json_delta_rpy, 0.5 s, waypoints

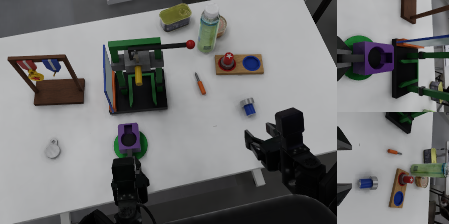R 376 -236 117, 75 13 -65, 17 -98 0, 52. L 367 96 43, 81 -4 -58, -5 -100 0, 12. Camera 136 32 900, 39 -6 -92, -16 -99 0

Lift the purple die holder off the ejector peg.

{"right": {"position": {"x": -0.1, "y": 0.1, "z": -0.1}, "grip": 0.49}, "left": {"position": {"x": 3.1, "y": -17.5, "z": 24.1}, "rotation": {"roll": 0.1, "pitch": -0.2, "yaw": -0.1}, "grip": 0.00}}
